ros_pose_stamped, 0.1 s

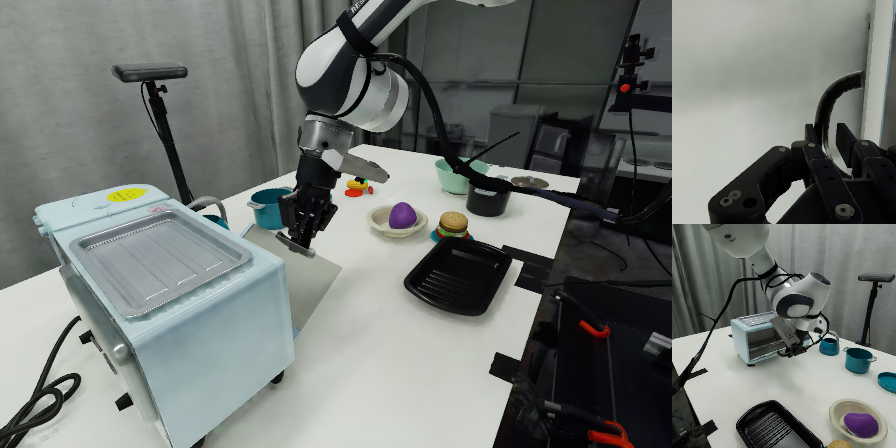R 638 94 107, 6 42 -90, 19 88 43, 24. Camera 289 507 431, 48 -74 -46, -85 -53 -3
pose: {position: {x: 0.6381, y: 0.0937, z: 0.1071}, orientation: {x: 0.101, y: 0.971, z: 0.219, w: 0.006}}
gripper: {position: 0.0238}

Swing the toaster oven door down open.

pose: {position: {x: 0.6321, y: 0.0788, z: 0.0732}, orientation: {x: 0.087, y: 0.963, z: 0.253, w: 0.023}}
gripper: {position: 0.0240}
